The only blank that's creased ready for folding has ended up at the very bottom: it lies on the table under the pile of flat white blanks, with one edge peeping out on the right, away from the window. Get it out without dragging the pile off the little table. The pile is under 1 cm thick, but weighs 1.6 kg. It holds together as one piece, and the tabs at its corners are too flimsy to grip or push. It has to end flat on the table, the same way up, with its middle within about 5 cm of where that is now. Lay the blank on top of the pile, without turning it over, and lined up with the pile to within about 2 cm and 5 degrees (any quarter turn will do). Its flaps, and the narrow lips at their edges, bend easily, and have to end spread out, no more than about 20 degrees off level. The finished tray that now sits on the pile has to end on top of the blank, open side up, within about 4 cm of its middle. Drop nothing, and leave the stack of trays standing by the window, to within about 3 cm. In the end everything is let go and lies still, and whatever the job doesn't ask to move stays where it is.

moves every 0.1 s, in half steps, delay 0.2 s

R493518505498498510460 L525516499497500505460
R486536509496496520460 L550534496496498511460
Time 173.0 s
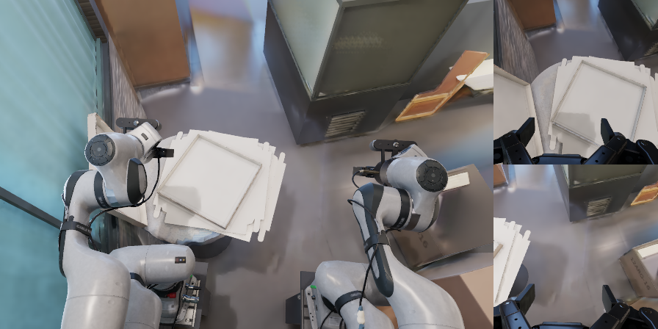C562 R609721363506588548600496493089e582673214 L428718378506586550600497492089e436674226

R483548515495492523460 L564544495493496513460
R489530514499494514461 L539526500496498507460
R488528510499496514470 L539524500496498507461
R484536509498496520480 L549532498496498511470
R483546513497494524489 L566544498495498515479
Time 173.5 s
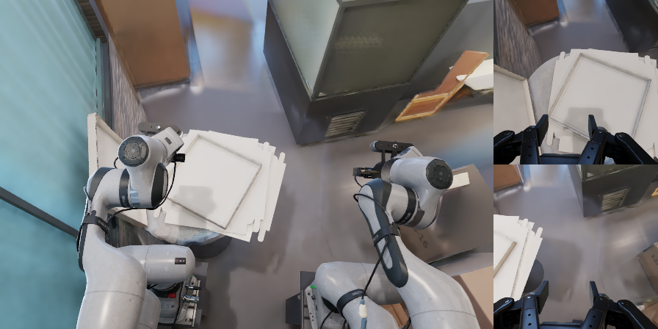C562 R606729365492589545599510496054e588669218 L439725377499589546600505493054e437673227

R489530514499496516500 L541528500496498507488
R488526510497496516500 L539526500496498507500
R484534509496494520500 L547530498494498509500
R483546513497492524500 L566540496493498513500
R489530514499496514500 L543526501496498507500
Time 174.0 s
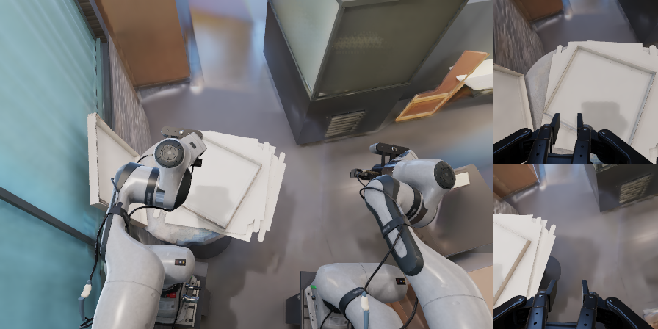C562 R602738367476588542596527499038e595666222 L451733376489590542599514494028e439670230

R489526512499496514500 L539524500496498507500
R486534509496496520500 L547532498496498511500
R483546513495494525500 L564542497493496515500
R489530514499496514500 L543526501496498509500
R489524514499496514500 L535522501496498507500
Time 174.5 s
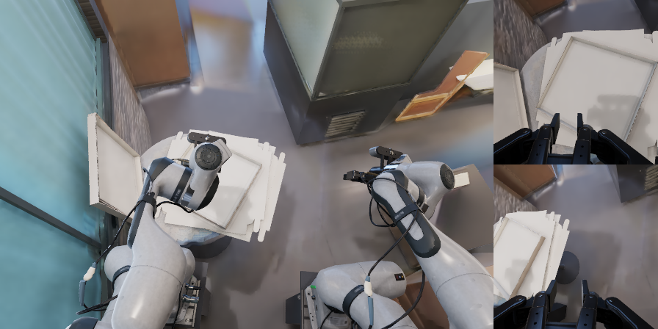C562 R599748369459583538590543502038e604661230 L464742375480590538597524494028e443665236

R486534509498496520500 L546530497496498509500
R483548513497492524500 L564544497493496515500
R489530514499494514500 L540526504496496511500
R487526512497496516500 L534524503496498509500
R484536507496496520500 L544532497496498511500
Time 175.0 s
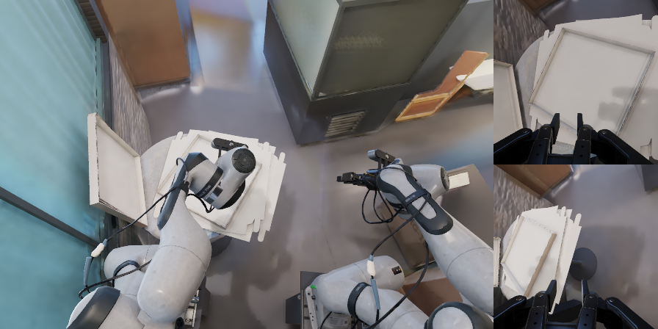C562 R595757373444576534581558505038e615657243 L478751375470590533594533495028e450658248

R481552510497494524500 L560546494493498515500
R487532514499496514500 L540526504496498509500
R485528511499496516500 L534526505496496507500
R482536506498496520500 L542536497496498511500
R478554508497494524500e533498587 L558550496493498515500
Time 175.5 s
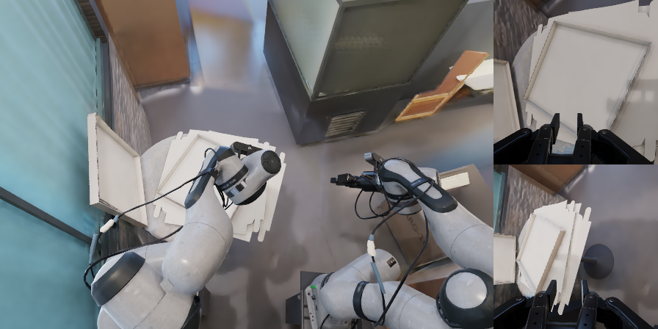C562 R591765374433567530572569505038e622656256 L488758374463588529591540494028e457654260

R486534509497496514500e517498565 L536530505496498509500
R486532509497498514500 L530530504496498509500
R482538506498498520500 L540542496496498511500
R476554505499496526500 L554552495496498511500
R486530509499498516500 L531530507497498505500e536510540
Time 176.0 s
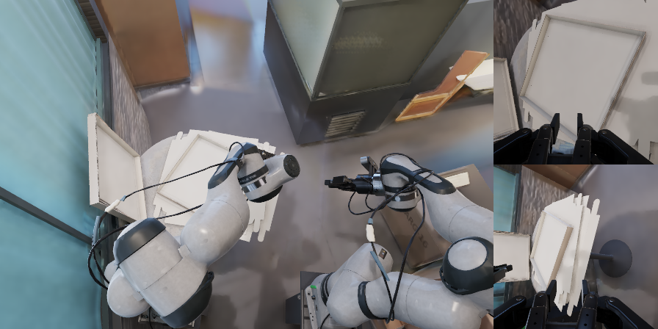C562 R586777375420555526558582505038e629658270 L499770372453585524586550493028e464652275

R497510505 L509514504
R492520500498498508500 L524526495497498505500
R476544499496496520500 L540546496496498509500
R470560506497496526500 L545560501495498513500
R486538507501498516500 L533538497496500507500
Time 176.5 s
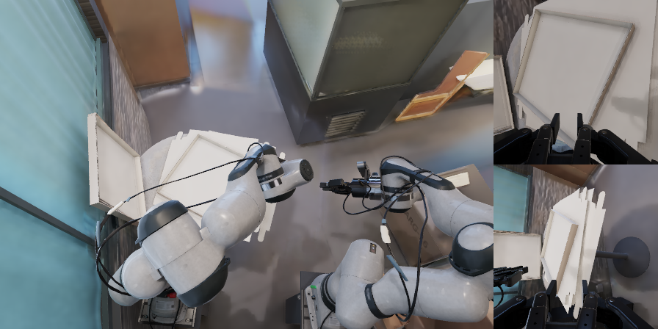C562 R582783376414546523548588504038e639665278 L506777372449583521584553493028e472655282

R487534501499496514500 L534536495494498507500
R480540500496496518500 L533544499492496507500
R469558504497496524500 L540564502493498513500
R480542506499498516500 L531546498496500509500
R487536501499498514500 L532536494496498507500
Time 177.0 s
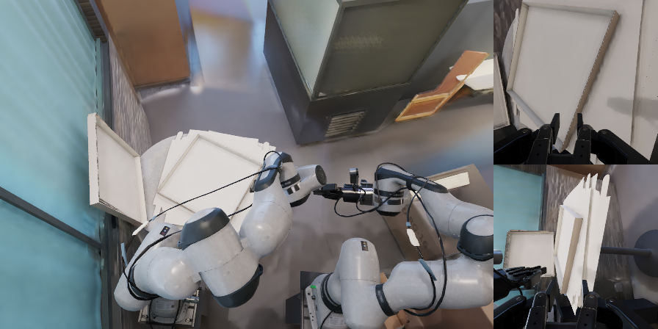C562 R576794376407530520531595503038e654683286 L514789372442579517579560492028e491668283

R482536500498496518500e527574518 L531540498494496507500e541554509
R471554502497496524500 L536560502494498511500e557576512
R480546506499496516500 L531550500496500507500
R491528502498496510500 L528530496497498505500
R491516502498496510500 L521518498495498503500
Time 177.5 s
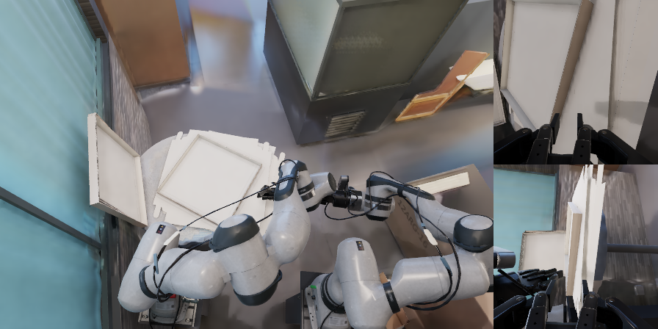C562 R570806377403513518514599502038e663705293 L522803372435574515574567490028e504684284

R484526499498498512500 L520530500497498505500
R487528501500500510500 L516530499
R494518501501498506500 L515518497497498504500
R496510501501498506500 L513512499
R492512500499498506500e504528503 L510514502
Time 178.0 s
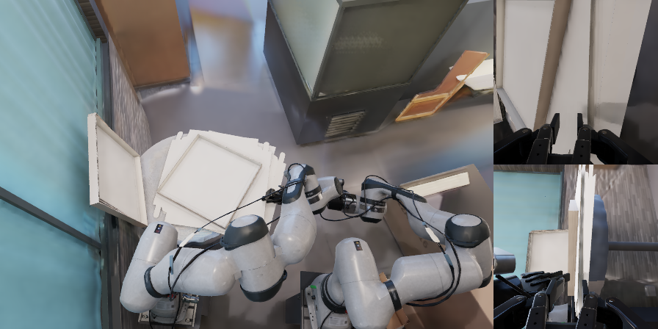C562 R567812377402505517505600501038e665716296 L528809371432572512571569490028e509693287

R492512500 L508516502500500502500
R496510499499498504500 L509512498
R498510502499498504500 L511512498499498504500
R496508501 L506508499
R496506501 L504504503
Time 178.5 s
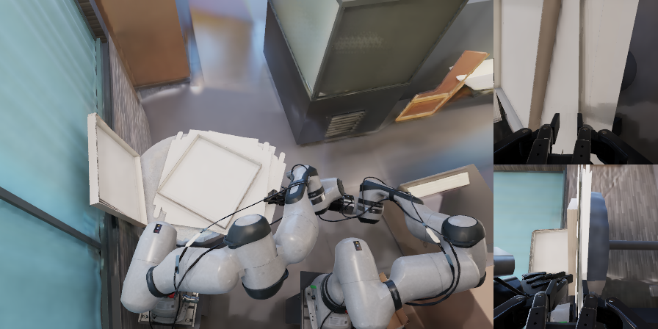C562 R566815377401501516501600500038e665721297 L529812371431571512570570489028e510696289

hold
hold
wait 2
L492516498
L484532501498500500500
L479534504
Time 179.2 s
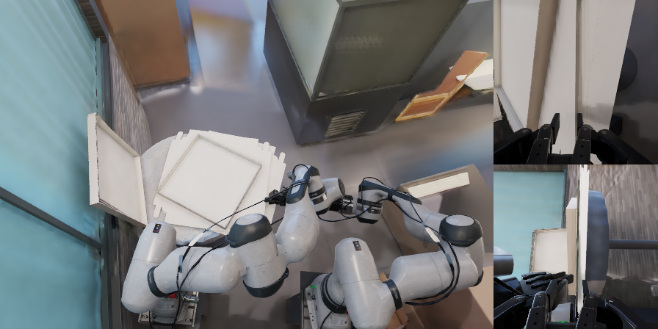C562 R565816377401500515500600500038e665722298 L530813371430570511570571489028e511698290

L483522505
L487506501
L485506503
L481504502
L477502503
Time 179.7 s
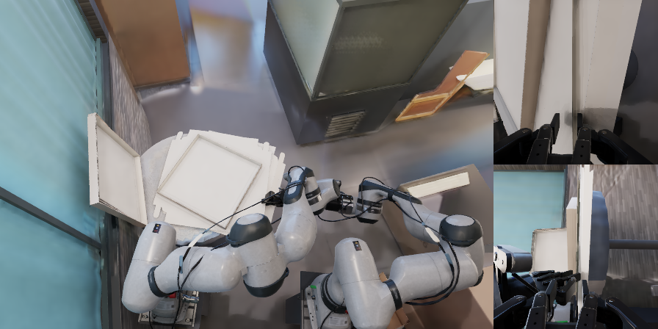C562 R565816377401500515500600500038e665723298 L527817371430571510570570489028e511699290

R482510500500514508500 L477492503
R463522500503526515500 L483484505
R449534499504534519500 L489458502
R453534500503534517500 L487430503
R458528507501532515500 L485414503
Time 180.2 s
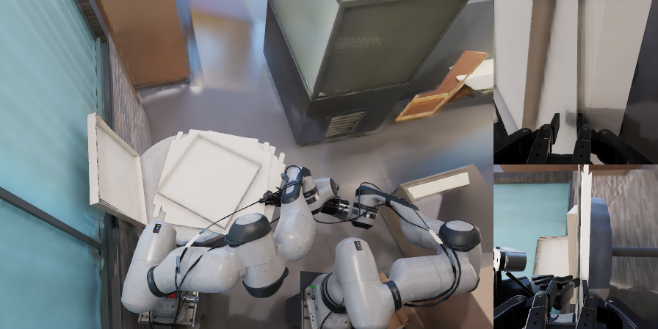C562 R560818377404494526494600501038e666730294 L524816371431571510571570489028e510696289

R454524507501532515500e487574477 L485420505e481462475
R452516512502520509490e486550509 L489456506e492486480
R453510519502508502490 L491482502
R457498528500498498493 L493498503
R462498527e491500551 L495494505
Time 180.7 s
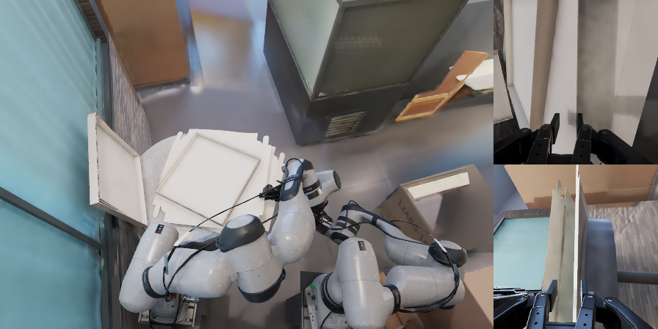C562 R549823378414482548482598506031e664750286 L523802371431571510571570489028e507689286

R470502516e492492549 L494490507
R485504511 L494490507
R488500510 L495492503
R490500508e495486532 L498496500
R486500507e493482542
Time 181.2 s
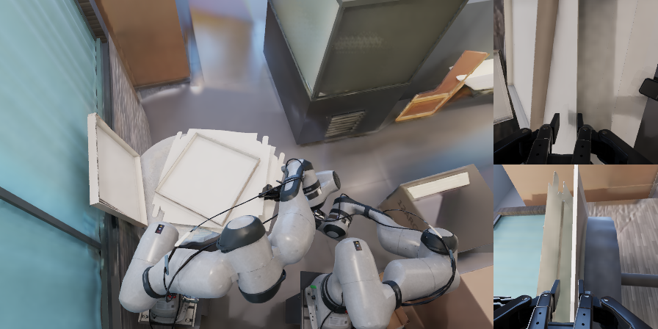C562 R541822383413482547483598506028e662750296 L523802372430571510570570489028e507689286

R480502506
R483502511
R490502510e491486535
R491502506e489478541
R491504504
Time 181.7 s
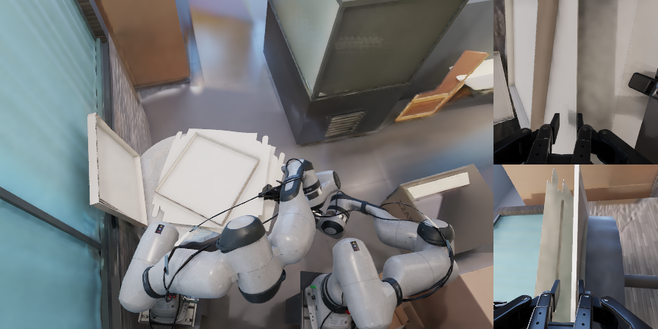C562 R538821385414482547483598506028e660748303 L522801372430571510570571489028e507689286

R495504505
R504504501
R504504499
hold
R496502501
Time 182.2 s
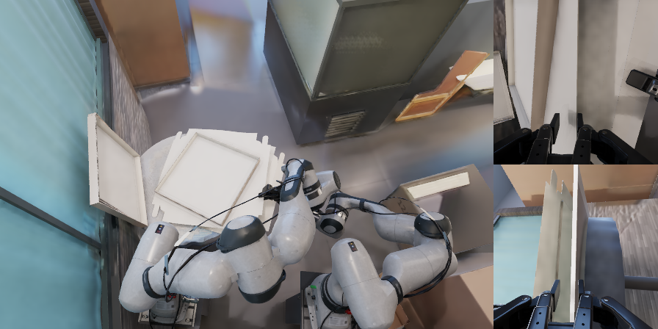C562 R537821385414482548483598506028e659745308 L522801372430571510570571489028e507689285

R500502502
hold
hold
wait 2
R500500500500500500472
R500500498500500500472
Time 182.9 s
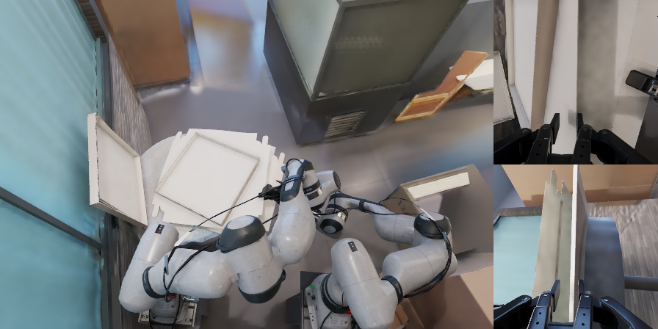C562 R537822385414482548483598506028e659745308 L522801372430571510570571489028e507689285

R500500498500500500475
R500500500500500500484
R500500500500500500493
hold
hold
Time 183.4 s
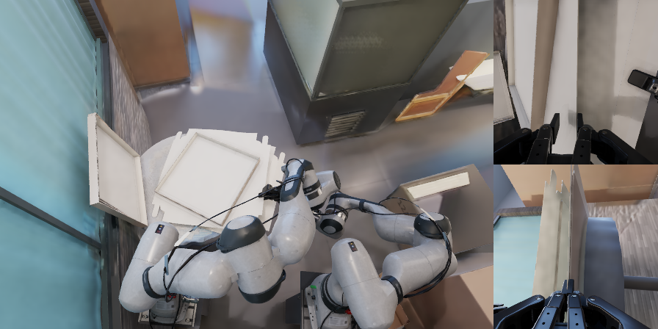C562 R537822385414482548483598506003e659745308 L522801372430571510570571489028e507689285

hold
hold
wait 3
R522502492
R546502487
R570498486
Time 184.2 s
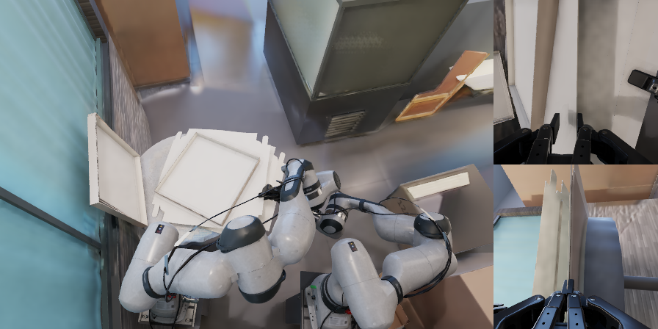C562 R537822385414482548483598506003e660743307 L522801372430571510570571489028e507689285

R575492491501498504497e511452496
R567490494501494504497e505458505
R564494495501492504497
R564494497499494504497
R571494493501496506497
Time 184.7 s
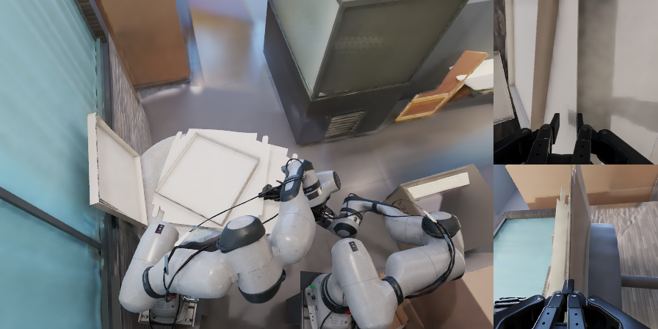C562 R554821383414481546481598506003e662736305 L522801372430571510570571489028e507689285

R573494491501496504497
R571492494501494504497
R566492496501494504497
R567492494501494504497e508502471
R571494493501494504497e510508463
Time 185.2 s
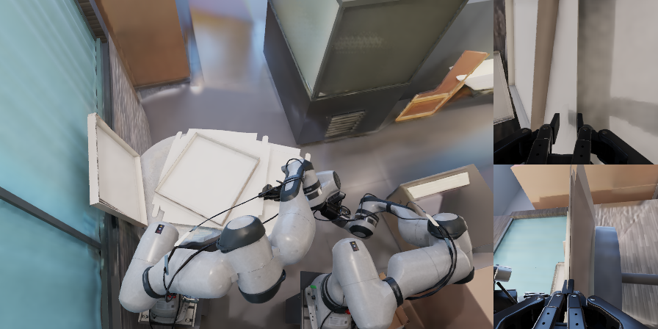C562 R572819383413478543478597505003e664731301 L522801372430571510570571489028e507689285

R573492493501494504497
R570492496501494504497
R566494498499494504497
R566494496499494504497e505514478
R571496493501494504497e506520471
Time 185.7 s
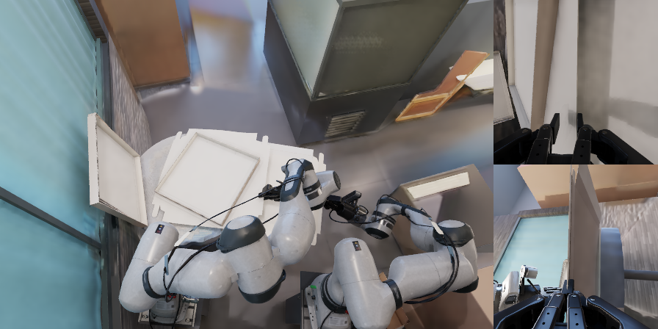C562 R590818382412474540474597505003e665731296 L522801372430571510570571489028e507689285

R573494493501496504497
R569496494501496504497
R566496496500494502497
R568498496
R571502493e500526482
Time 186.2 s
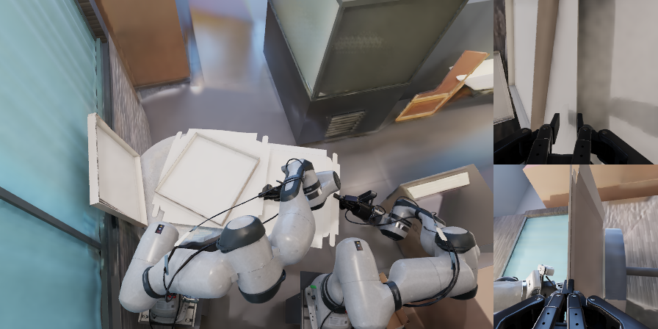C562 R608816381411472537472596505003e666734291 L522801372430571510570571489028e507689285

R570502490e501530478
R571500493
R569500492
R568498496
R569500494
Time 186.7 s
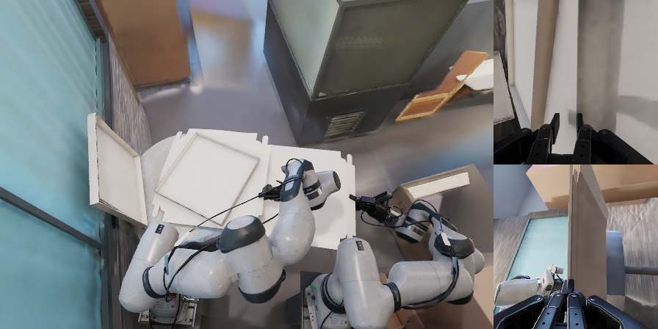C562 R627816379411472537471596504003e666739289 L522801372430571510570571489028e507689285

R565502493
R540502494
R529502496
R527500498
R534500495
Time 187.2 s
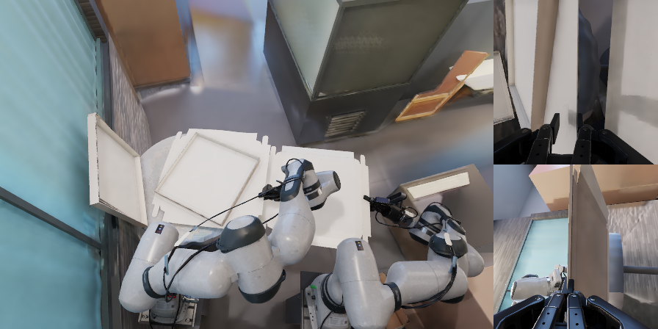C562 R642816379411472536471596504003e665745290 L522801372430571510570571489028e507689285

R528500494
R519502496
R515500499
R515500499
R513500497
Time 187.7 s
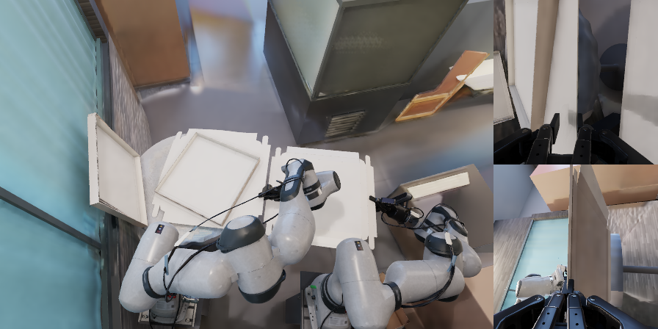C562 R648816378411472536471596504003e664748291 L522801372430571510570571489028e507689285

R515500497
R513498497
R509498498
hold
hold
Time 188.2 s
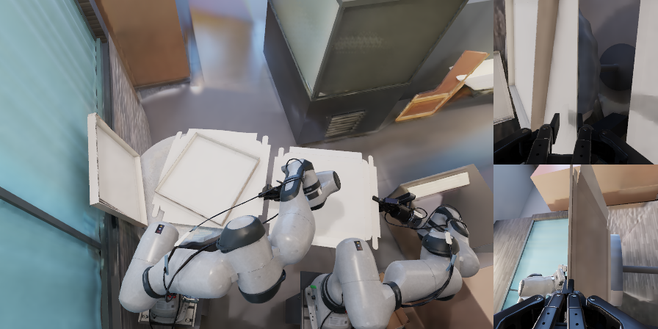C562 R652816378411472536471596504003e663750292 L522801372430571510570571489028e507689285

hold
hold
hold
hold
hold
hold
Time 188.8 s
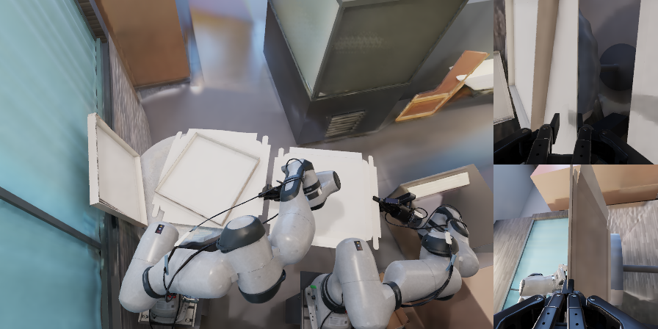C562 R652816378411472536471596504003e663751292 L522801372430571510570571489028e507690286

hold
L502528500
L504556501
L506578501
L505576503
L508546502
L506528501
L506518499
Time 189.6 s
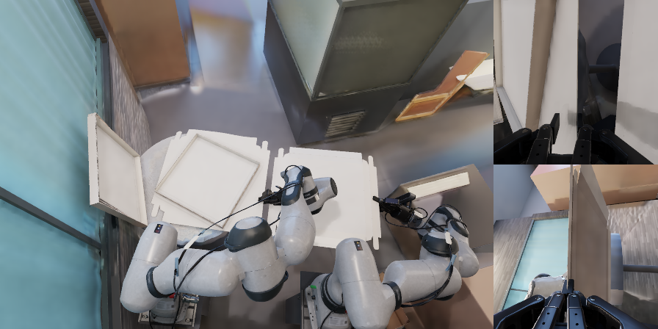C562 R652816378411472535471596504003e663751292 L523815372430570511569571489028e511697287

L504522499
L528496496e503512495
L552472488e502504492
L541444488496500481500
L510442492493500464500
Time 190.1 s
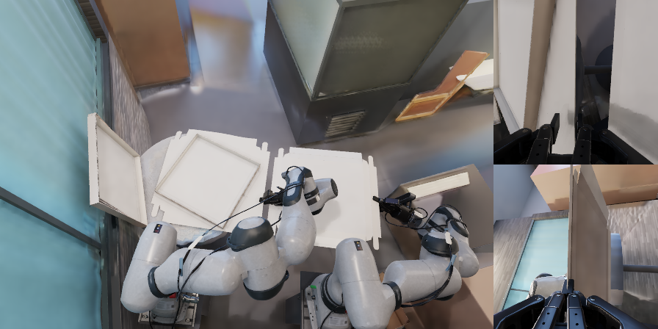C562 R652816378411472535471596504003e663751292 L526815372430570511569571489028e510698288

L467462503489506457508
L458478505490514461508
L456498507491518465506
L451500508489518465500
L448496512487518465500e433430518
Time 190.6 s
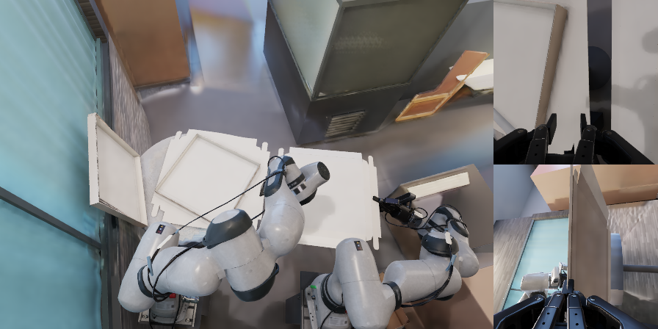C562 R652816378411472535471596504003e663751292 L523802374455589509586546477037e497675287

L450494514489518463500e429436528
L457496511491516467500
L464496507494514472500
L474496509494510478500
L489500504499504487500
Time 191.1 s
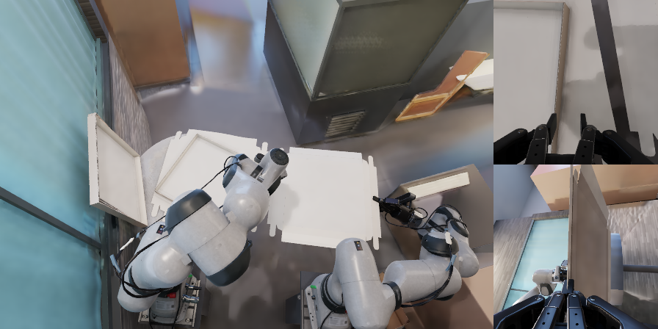C562 R652816378411472535471596504003e663751292 L511800377480598505590520461037e482660292

L493502503498504489500
L495500505499506487500
L489500506497504485500
L489500506498504489500
L495500503498504491500
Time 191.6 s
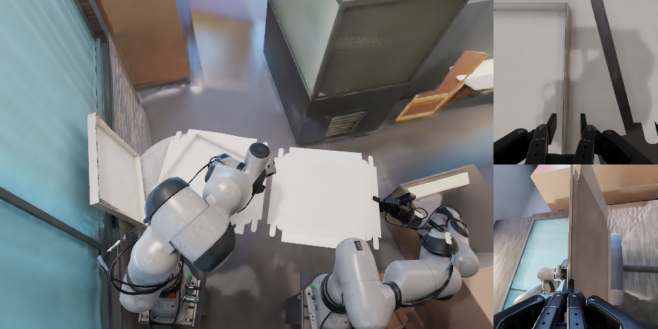C562 R652816378411472535471596504003e663751292 L506799379492600502589508455037e472655298

L495500503498504491500
L491498506498502489500
L495500505500500492500
L504502501
L506504499
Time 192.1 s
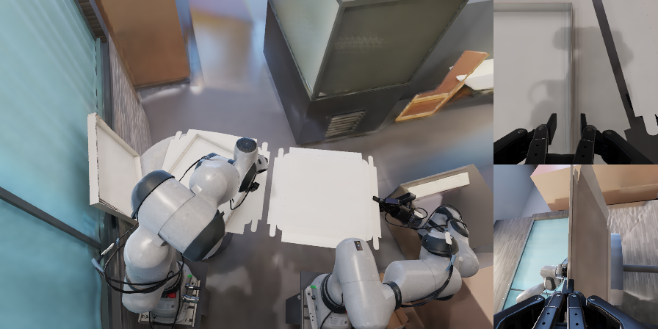C562 R652816378411472535471596504003e663751292 L502798380499600499587501451037e466653301

L506504501
L504502503
L504502503
hold
hold
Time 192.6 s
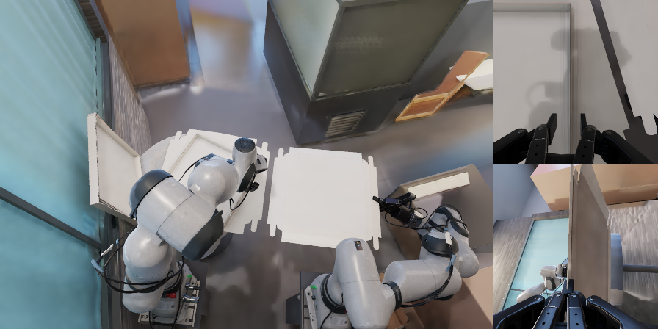C562 R652816378411472535471596504003e663751292 L503798380500600499587500452037e466653302

hold
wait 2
L503530496
L504558493
L501576494502502500500
L507566495
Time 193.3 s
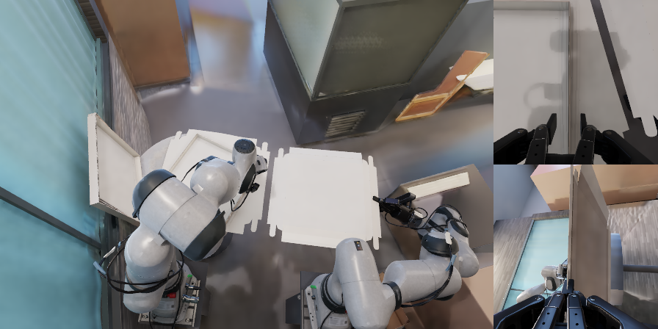C562 R652816378411472535471596504003e663751292 L502804379500600499588500452037e470655303

L508548500
L504540503
L504520503500500498464
L504504501500500498464
L504494501500500500467
